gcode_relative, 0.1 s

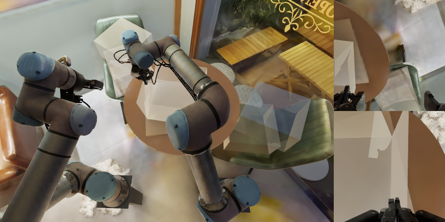R 577 165 206, -3 -12 -99, 13 98 -13, 3. L 371 362 417, 46 -1 -89, 2 100 0, 88. Camera -84 6 1015, 50 3 -87, 3 -100 -2

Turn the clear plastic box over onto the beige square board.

T1 G91 G1 X-0.4 Y-3.7 Z25.3 A1.2 B-0.1 C0.0 S0.0
